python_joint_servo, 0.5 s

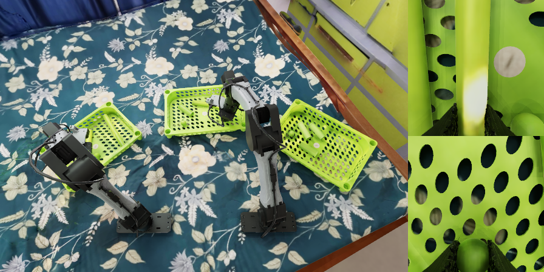R joints 14 133 109 -61 -8 -51, 450 -92 33, 6 15 -99, 91 -42 -1, 23. L joints 48 111 70 -34 7 42, 284 513 22, 27 10 -96, 9 -99 -8, 21. Camera -154 -15 966, 48 2 -88, 0 -100 -2
right.servo_j([0.250, 2.318, 1.904, -1.062, -0.133, -0.895])
right.gripper.move(0.023)
left.servo_j([0.836, 1.932, 1.219, -0.592, 0.122, 0.735])
left.gripper.move(0.021)

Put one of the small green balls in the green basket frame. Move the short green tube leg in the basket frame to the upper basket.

right.servo_j([0.246, 2.325, 1.900, -1.051, -0.127, -0.892])
right.gripper.move(0.000)
left.servo_j([0.836, 1.925, 1.216, -0.576, 0.091, 0.708])
left.gripper.move(0.000)
